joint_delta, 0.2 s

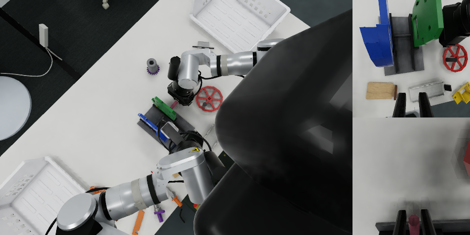R joints -46 -29 42 -70 -49 65 35, 336 -114 25, 0 20 -98, -100 -1 0, 23. L joints -72 42 -92 -140 21 87 -28, 187 29 201, 32 -22 -92, -7 -97 21, 19. Camera 170 86 932, 13 -14 -98, -75 -66 0

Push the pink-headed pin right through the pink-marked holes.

R504493498496496500495499 L500500500500500500500499
